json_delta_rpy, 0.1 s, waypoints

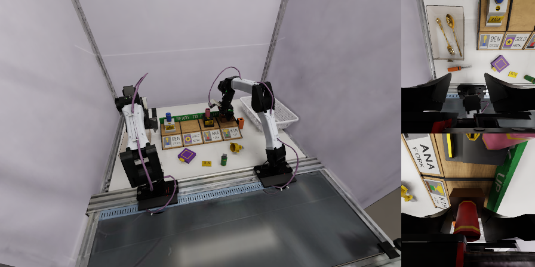R 417 -167 89, -1 24 -97, 100 1 -1, 66. L 210 328 227, 58 0 -82, 1 -100 1, 89. Camera -432 176 756, 72 -14 -68, -19 -98 0

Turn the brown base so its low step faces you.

{"right": {"position": {"x": 6.9, "y": -1.9, "z": 32.3}, "rotation": {"roll": 0.7, "pitch": -0.9, "yaw": -24.5}, "grip": 0.28}, "left": {"position": {"x": 0.4, "y": -0.1, "z": 0.4}, "rotation": {"roll": 0.3, "pitch": 0.1, "yaw": -0.2}}}
